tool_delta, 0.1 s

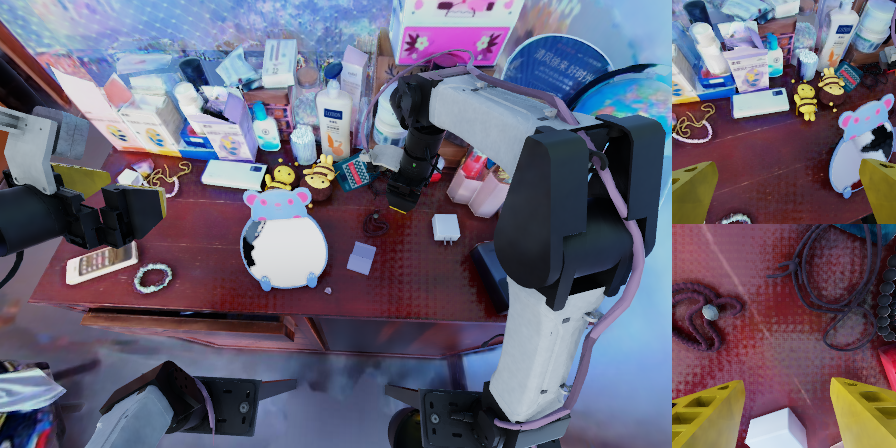R 140 505 337, 1 100 -3, 47 3 88, 56. L -273 296 213, 32 58 75, 94 -8 -34, 92. Camera 556, -2 88 47, 100 2 0

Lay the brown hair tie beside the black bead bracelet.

R511483474494511530507 L500500500
